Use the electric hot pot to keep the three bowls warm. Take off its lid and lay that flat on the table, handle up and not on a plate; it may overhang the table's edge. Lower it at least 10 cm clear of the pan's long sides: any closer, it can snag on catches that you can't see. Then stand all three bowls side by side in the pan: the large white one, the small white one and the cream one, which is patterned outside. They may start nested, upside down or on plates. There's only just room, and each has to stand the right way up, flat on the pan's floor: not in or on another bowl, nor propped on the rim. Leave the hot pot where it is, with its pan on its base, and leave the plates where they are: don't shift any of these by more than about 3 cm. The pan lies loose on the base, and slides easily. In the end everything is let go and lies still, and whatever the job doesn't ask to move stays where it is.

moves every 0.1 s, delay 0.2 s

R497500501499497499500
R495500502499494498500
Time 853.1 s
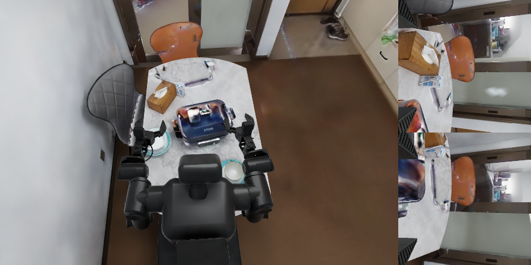C561 R554753422480524595598501521108e573785298 L442754417513523596599503486108e433788291

R492498505498487496493
R487499507497481493493e546486531
R489496511498480492488e555479536
R489497511497479491491
R488497511496479491489
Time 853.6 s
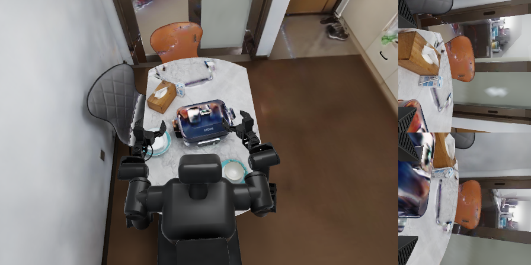C561 R548753423462529588592498540104e584782306 L442754417513523596599503486108e433788291

R486496510497478492492
R485497510497477492489
R485499510496478491492
R485498510496478491489
R484498510496477492493
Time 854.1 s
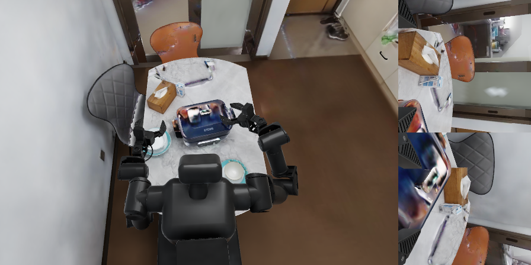C561 R539752428433544560563490577087e608764324 L442754417513523596599503486108e433788291

R486499512497478492490
R485499512497478491492
R484498511496478491489
R484496511497478492492
R483496511497478492490
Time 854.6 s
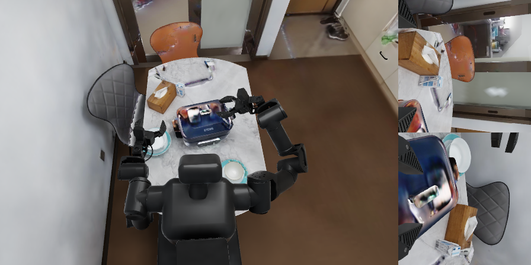C561 R531753431422556527526491596074e614745342 L442754417513523596599503486108e433788291

R483497511496478492493
R484496510497482494491
R487496510498486495494
R492497507499490497495
R494498505499494498500e489480510
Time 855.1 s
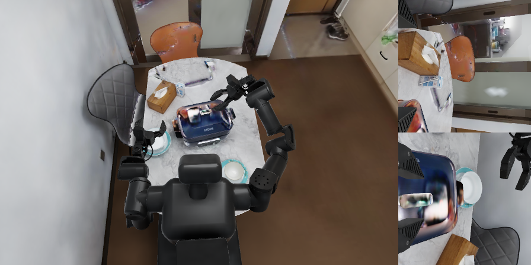C561 R522752436427568489483498599060e598731362 L442754417513523596599503486108e433788291

R498500502e499485504
R502500502
R502500501
hold
hold
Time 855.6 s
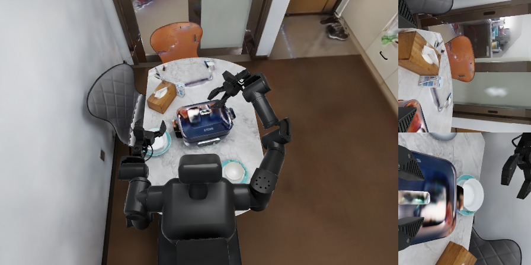C561 R520751437430569482475500597056e593725367 L442754417513523596599503486108e433788291

R494513497
R487526494
R487527492
R487527492
R485530492e502510496
R488526492e503506497
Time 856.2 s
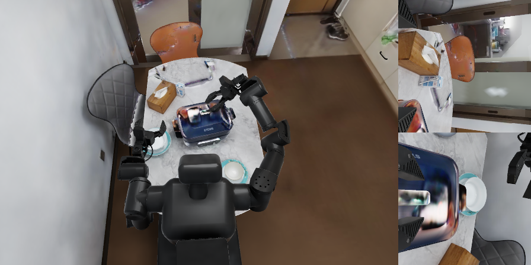C561 R516759436430570483476500597056e593729366 L442754417513523596599503486108e433788291

R493522494
R492521496
R494516496500500500460
R498507498500500500460
R500501500500500500460
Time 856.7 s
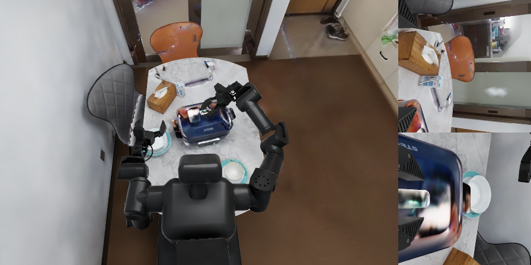C561 R511770434430569483476500597051e592732365 L442754417513523596599503486108e433788291

R500501500500500499472
R500501500500500499473
R500501500500500500473
R500501500500500500473
R500492500
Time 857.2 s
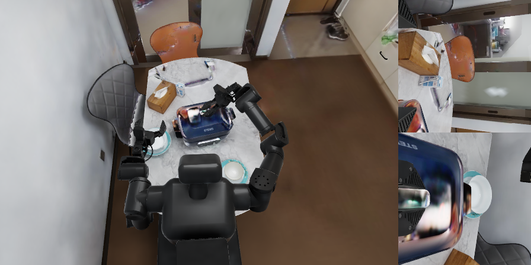C561 R510771434430569483475499597028e592733365 L442754417513523596599503486108e433788291

R500484500
R500468500
R499456501
R497466502
R497483501
R498494500
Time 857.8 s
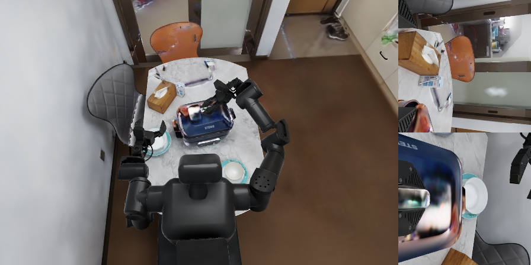C561 R511762433431570482476501597028e593729366 L442754417513523596599503486108e433788291

R498494500
R498494500
R498494500
R499495500
R499496500
R499498500
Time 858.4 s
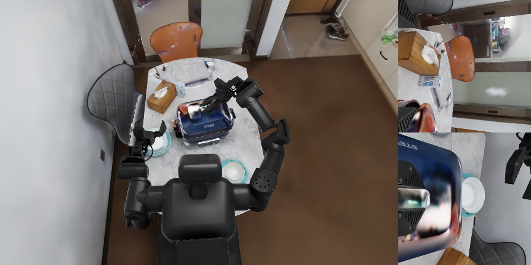C561 R511760433431570482476500597028e593728366 L442754417513523596599503486108e433788291

hold
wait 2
R506499504500503500490
R513499509500506500490
R528500519500514500490
R539502525499520500490
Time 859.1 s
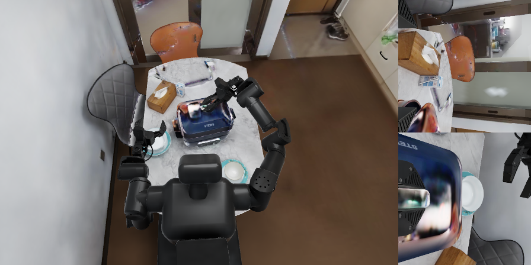C561 R512759435430570485478499598028e594728365 L442754417513523596599503486108e433788291

R548502529499524499490
R548501530500525499490
R549500530500524500490
R549500530499524500490
R549501531499525500490
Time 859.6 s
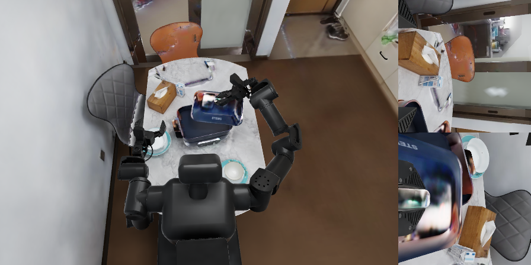C561 R533758449429570513518499598028e605728359 L442754417513523596599503486108e433788291

R548500531500524500490
R549500531500524500490
R550500531500525500490
R549500531499525500490
R548500531499524501490
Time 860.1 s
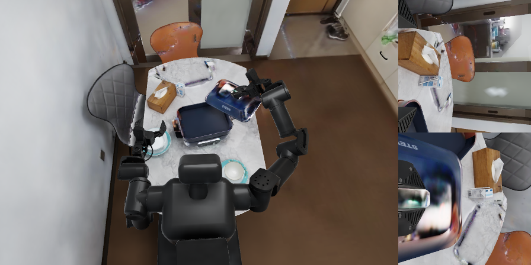C561 R559758465443570543560499580028e609728356 L442754417513523596599503486108e433788291

R546500531500523501490
R546500530501523500490
R541509526500521500490
R535516523500518500490
R526532517499514500490
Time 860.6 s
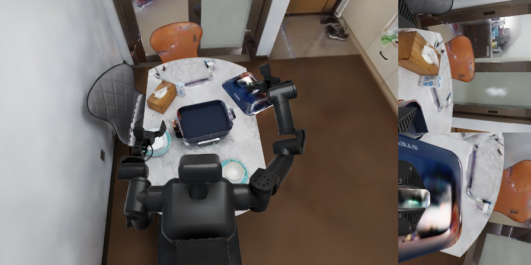C561 R585759480467570564588499547028e605728359 L442754417513523596599503486108e433788291

R518544512500510500490e486520502
R509558505499505500490
R503566501
R501564498
R502558497
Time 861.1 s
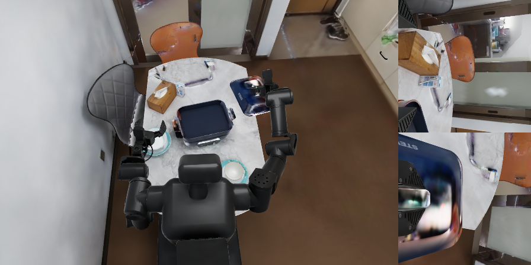C561 R595777487479569569595500530028e599735360 L442754417513523596599503486108e433788291

R502548498
R501542498
R501534498
R500528498
R500519498
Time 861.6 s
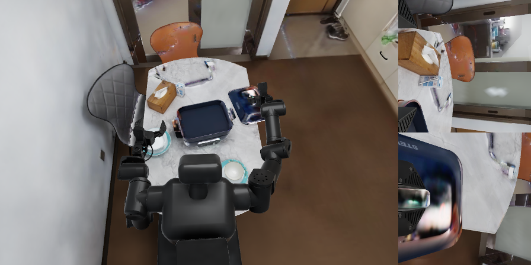C561 R595802487479569569596500529028e595743359 L442754417513523596599503486108e433788291

R500513498
R500506500
R500503500
R500502499
R500502499
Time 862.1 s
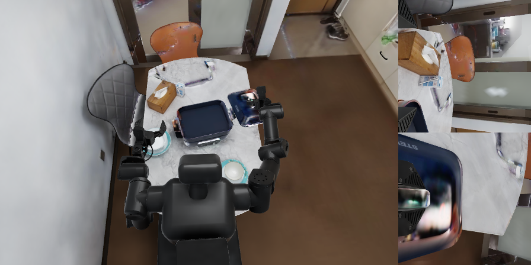C561 R595808487479569569596500529028e593744359 L442754417513523596599503486108e433788291

R500502499
R501502499
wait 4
R500501499500500500529
R500501499500500500529
R501501499500500500525
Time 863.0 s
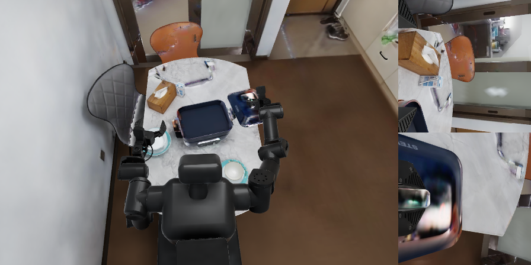C561 R595808487479570569596500530029e593744359 L442754417513523596599503486108e433788291

R501502499499500500510
hold
hold
hold
hold
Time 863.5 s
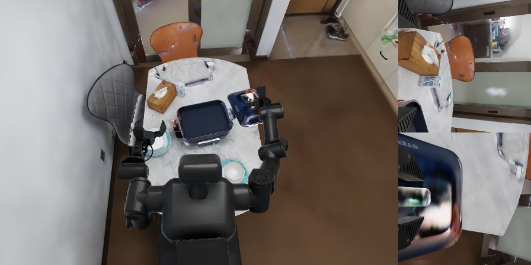C561 R596808487479570569596500530055e594744359 L442754417513523596599503486108e433788291

R500492496
R502483493
R504465492500498501500
R503453491499496501500
R497445488498493502500
R489444483497490503500
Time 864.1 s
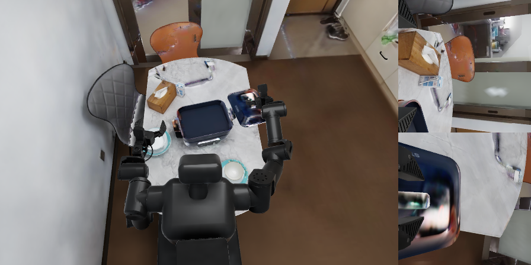C561 R595802484478571567595501531055e598744357 L442754417513523596599503486108e433788291

R480454470496489502496
R473463459496488502500
R467478450496488502495
R467488446496489502500
R465496443496490503500
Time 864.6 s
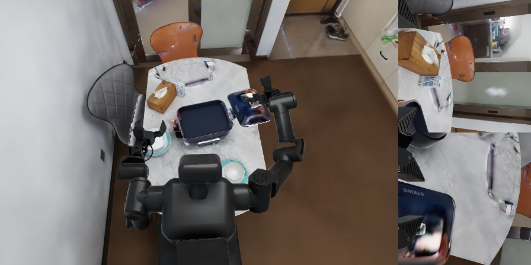C561 R584777468461574555587509549052e609738352 L442754417513523596599503486108e433788291

R466498443496490502500
R464500442496490502500
R464499443496490502500
R464499443496490503494
R463499444496491503494
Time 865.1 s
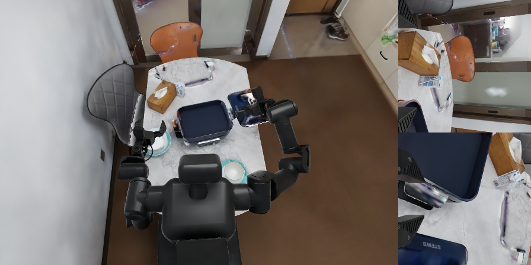C561 R564774438449576541575517563050e616743341 L442754417513523596599503486108e433788291

R463499443496491503494e512497487
R466498444496490502500
R468499445496491501500
R465499444496490502500e506499493
R465499444495490503500e508495493
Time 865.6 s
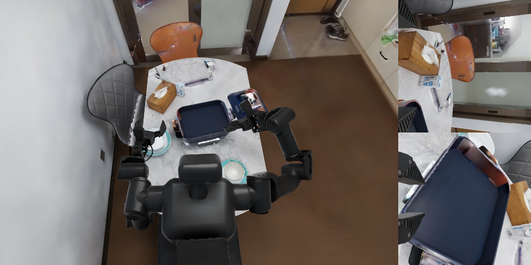C561 R543774409439575525562526574043e619746335 L442754417513523596599503486108e433788291

R465500444495491502500
R465502443495490502494
R464503442495489502494
R464510443495489502494e505492498
R464516444495488503500e501498500
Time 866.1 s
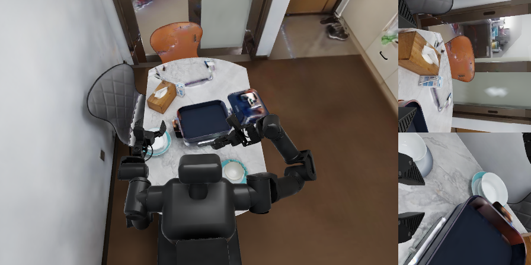C561 R525773383433574509548534581042e621744332 L442754417513523596599503486108e433788291

R473529452495488502500
R476537460494488502500
R484541472494490502500
R489542482495491503500e497512489
R495531491496495502500e506497494
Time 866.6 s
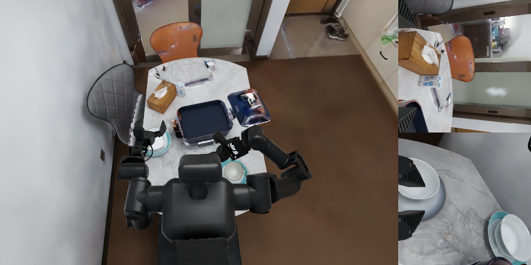C561 R507786358430570487527543586036e618750331 L442754417513523596599503486108e433788291

R501522493497497499500
R501509499
hold
hold
hold
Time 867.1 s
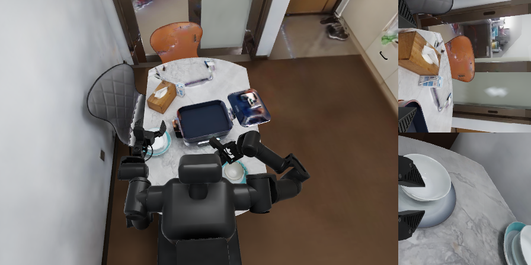C561 R505797354430568479520547586036e616754328 L442754417513523596599503486108e433788291

R487507498
R474515496
R471516493
R478519491
R484523489e494508497
R492515490499499500464e499502498
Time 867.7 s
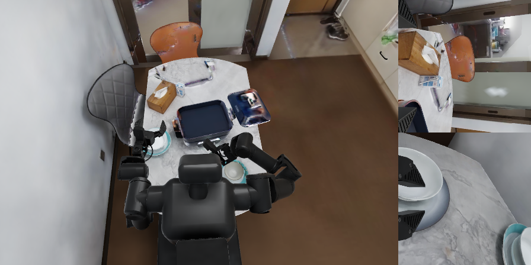C561 R496803354430568479520547586036e610759330 L442754417513523596599503486108e433788291

R499506495500499500464
R500501502501500500475
R500501500500500500494
R500501500500500500495
R501501500500500500495
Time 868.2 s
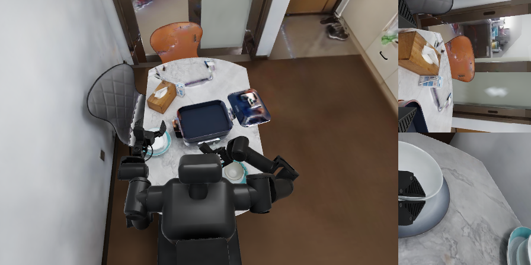C561 R493808351429568479519547586006e609761330 L442754417513523596599503486108e433788291

R501501500500500500495
R501483500
R501466500
R497447503
R497442505
R497439506e503467535
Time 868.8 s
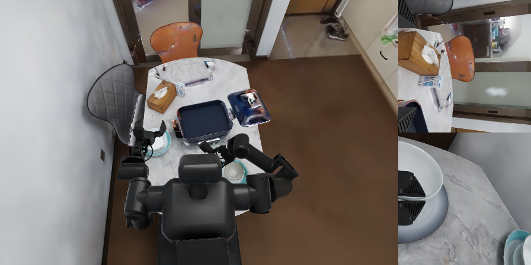C561 R494799350430568478520548586006e608759333 L442754417513523596599503486108e433788291

R498440506e509456536
R501467506
R499490504
hold
hold
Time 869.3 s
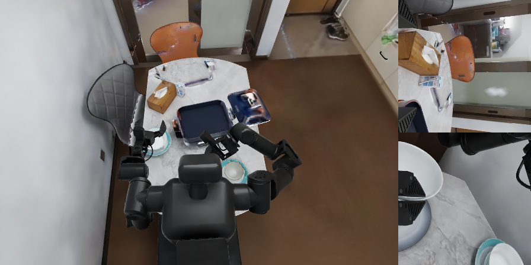C561 R493776351430568479519547586006e609748345 L442754417513523596599503486108e433788291

R499498501
R499498501
R499498500
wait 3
R500493503500501500495
R500487507
R501485527500504500495
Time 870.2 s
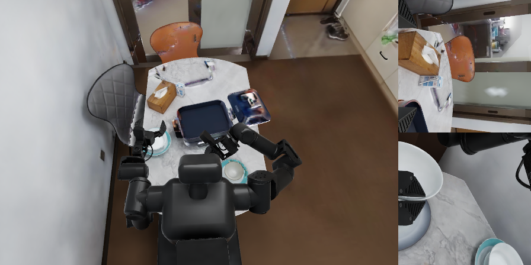C561 R493776351429568479519547586006e609748345 L442754417513523596599503486108e433788291

R502484543500505500495e500481513
R502487556501506501495e496482515
R503492564502506500495
R502494565500506500495
R501494565500506501495
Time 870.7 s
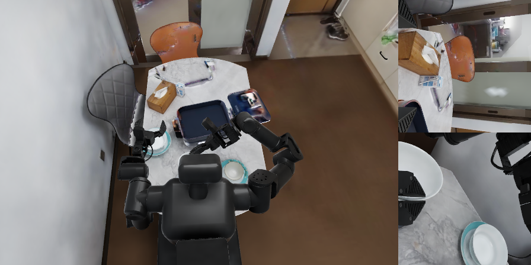C561 R494768370427567484525547585006e608741351 L442754417513523596599503486108e433788291

R501496565501506501495e488483516
R501496564500506501495e489478517
R503499561501506499495
R501501557501505500495
R500503548500504501495
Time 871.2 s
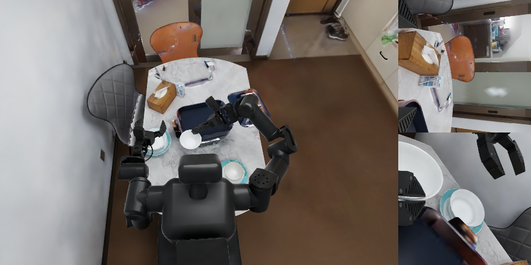C561 R497767403425566492533547582006e601735360 L442754417513523596599503486108e433788291

R501506543500505500495e489484511
R501512533500504500495e492489507
R503517527500503499495
R502525513
R500531503
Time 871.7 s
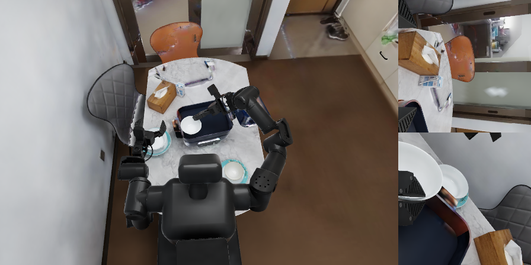C561 R497769424424565498538547580006e595729365 L442754417513523596599503486108e433788291

R501531498
R502527498
R501518500
R501513499
R501507499
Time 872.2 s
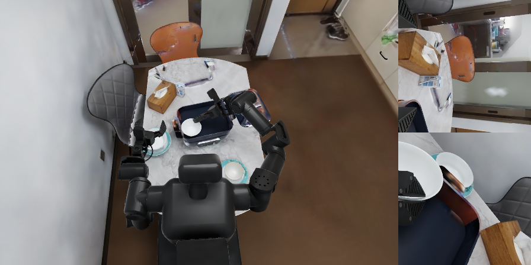C561 R498782427424565498539547579006e594733364 L442754417513523596599503486108e433788291

R502506499
R503506499
R503506499
R503506499
R503506499
R502506499
R502506499
R502505499
R502505499
R502505499
R502505499
R502505499
R502505499500501499522
R502505499500501499522
R501502499499500500517
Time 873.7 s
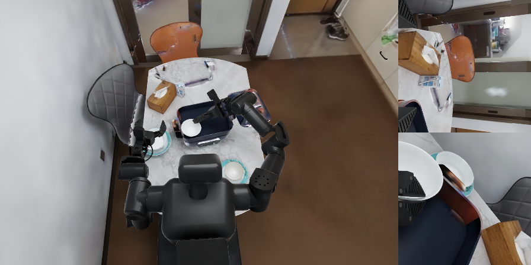C561 R498783427424565499539547579007e594734364 L442754417513523596599503486108e433788291

R499497501500500501507
R499497502
R499497501
R499498500
hold
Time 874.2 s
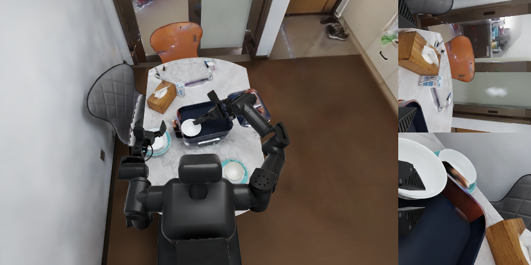C561 R498785427425566498540547579026e594734364 L442754417513523596599503486108e433788291

R501493503 L496505500498502499495
R503486507 L492511499496505498495
R508476512501501499500 L480523499492510495483
R513472515 L472533499488514493484e457489505
R527476518504505498500 L460538500486514493473e446483505
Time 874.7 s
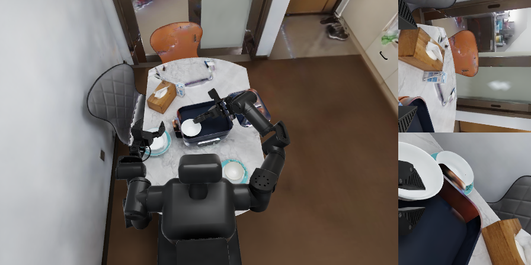C561 R499782428424565498539548579027e594733364 L441756417518526595598501482105e432788291

R541485521506509496500 L459540499485515492480
R551487520507511495500 L461540499485515491472
R556487521508513494500 L462541500485516492480
R559486521508513494500 L464541500485516492473
R558486520508512494500 L467542499484516492480
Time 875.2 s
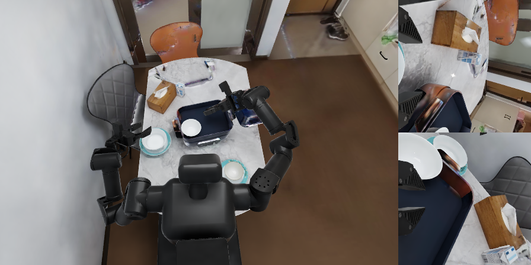C561 R518771438430570515553537576027e603727361 L426777416553544572584476452069e405777296

R558487521508512494500 L473536499486513493478
R558487521508513494500 L476531500489511494485
R558487521508513494500 L484521500493508496488
R557486521508512494500 L488514501495504498493
R557487521508513494500 L496505501
